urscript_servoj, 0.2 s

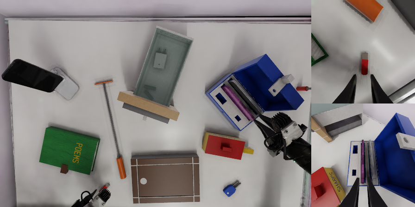R joints 4 103 63 -11 -24 -28, 445 -296 108, 54 46 -71, 65 -76 1, 18. L joints -50 71 27 -32 -1 -6, 139 239 23, 17 -16 -97, -70 -71 0, 30. Camera 537 8 599, -8 2 -100, 0 -100 -2
servoj([0.0668, 1.8013, 1.1079, -0.1934, -0.4267, -0.4866]) # right
rq_move(207) # right
servoj([-0.8766, 1.2426, 0.4780, -0.5640, -0.0246, -0.1096]) # left
rq_move(173) # left

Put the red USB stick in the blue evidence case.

rq_move(209) # right
servoj([-0.8772, 1.2814, 0.4627, -0.4911, -0.0236, -0.0838]) # left
rq_move(175) # left
